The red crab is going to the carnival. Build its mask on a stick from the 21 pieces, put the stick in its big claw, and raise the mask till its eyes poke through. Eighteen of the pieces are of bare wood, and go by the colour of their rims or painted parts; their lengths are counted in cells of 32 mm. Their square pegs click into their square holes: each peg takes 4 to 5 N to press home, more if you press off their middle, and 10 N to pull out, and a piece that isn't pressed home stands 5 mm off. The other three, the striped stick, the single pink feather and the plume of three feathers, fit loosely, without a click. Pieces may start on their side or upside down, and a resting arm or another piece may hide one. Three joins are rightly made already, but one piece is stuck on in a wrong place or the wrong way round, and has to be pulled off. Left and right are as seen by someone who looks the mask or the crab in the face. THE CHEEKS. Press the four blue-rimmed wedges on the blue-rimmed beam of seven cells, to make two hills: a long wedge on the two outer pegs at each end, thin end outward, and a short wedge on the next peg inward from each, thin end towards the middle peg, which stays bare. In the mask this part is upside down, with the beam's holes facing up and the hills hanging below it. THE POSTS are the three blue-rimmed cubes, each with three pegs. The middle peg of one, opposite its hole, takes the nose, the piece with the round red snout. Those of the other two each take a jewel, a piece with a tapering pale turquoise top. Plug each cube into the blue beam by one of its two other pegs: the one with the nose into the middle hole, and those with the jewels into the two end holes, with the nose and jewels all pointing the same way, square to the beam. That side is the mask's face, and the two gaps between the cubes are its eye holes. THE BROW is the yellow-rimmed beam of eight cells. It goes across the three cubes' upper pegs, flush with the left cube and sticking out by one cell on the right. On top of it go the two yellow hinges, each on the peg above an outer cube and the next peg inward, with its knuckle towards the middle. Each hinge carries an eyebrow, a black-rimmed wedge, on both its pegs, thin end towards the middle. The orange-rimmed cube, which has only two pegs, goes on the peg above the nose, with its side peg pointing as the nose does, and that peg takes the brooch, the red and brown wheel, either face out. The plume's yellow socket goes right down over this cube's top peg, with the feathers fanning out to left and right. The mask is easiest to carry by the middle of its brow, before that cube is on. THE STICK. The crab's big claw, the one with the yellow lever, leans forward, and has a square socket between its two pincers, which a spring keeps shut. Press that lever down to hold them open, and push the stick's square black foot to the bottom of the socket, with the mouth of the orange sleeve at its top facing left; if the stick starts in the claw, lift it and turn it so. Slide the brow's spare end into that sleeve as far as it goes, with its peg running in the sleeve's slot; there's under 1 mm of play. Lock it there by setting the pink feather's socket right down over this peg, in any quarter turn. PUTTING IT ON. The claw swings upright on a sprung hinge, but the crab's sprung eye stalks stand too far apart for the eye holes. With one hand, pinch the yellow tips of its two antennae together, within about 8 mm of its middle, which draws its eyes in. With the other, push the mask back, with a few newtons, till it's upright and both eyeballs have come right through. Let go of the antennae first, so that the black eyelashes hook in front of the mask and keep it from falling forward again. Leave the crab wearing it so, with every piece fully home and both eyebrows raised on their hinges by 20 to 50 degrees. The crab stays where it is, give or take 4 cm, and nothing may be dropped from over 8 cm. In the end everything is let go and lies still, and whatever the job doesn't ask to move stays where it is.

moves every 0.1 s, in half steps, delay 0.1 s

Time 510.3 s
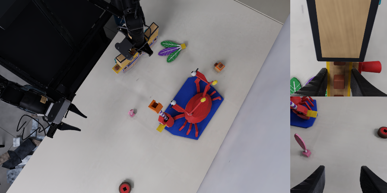C578 R446684265571562467459498409042 L494708348500600500429500570031

R502484499496498495500 L500456490486500498490
R503484500498500494500 L499464488489500498490
R504484499498500494500 L499470488492500499490
R504484499498500494500 L499470488492500499490
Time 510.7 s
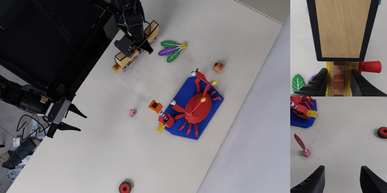C578 R446684265571562467459498409042 L494706348500600498429501570031

R503484500498500494500 L499470488490500500490
R503484500498500494500 L499470488490500500490
R504484499498500494500 L499470488490500500490
R503484498496500495500 L499470488490500500490
